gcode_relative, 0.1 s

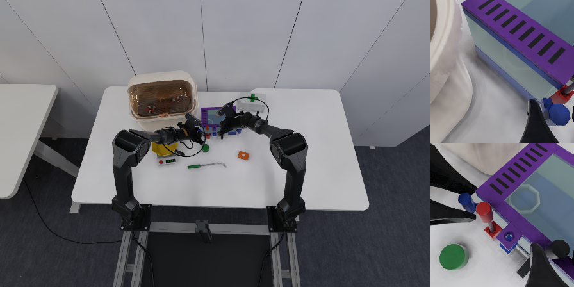R 426 -60 116, 42 48 -77, 74 -68 -2, 31. L 405 59 72, 52 -48 -71, -67 -74 1, 33. Camera -175 -42 1079, 45 2 -89, 1 -100 -2

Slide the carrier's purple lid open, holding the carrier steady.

T1 G91 G1 X0.0 Y-0.2 Z0.3 A0.0 B0.0 C0.0 S27.8
T2 G91 G1 X0.0 Y0.0 Z0.0 A0.0 B0.0 C0.0 S29.8
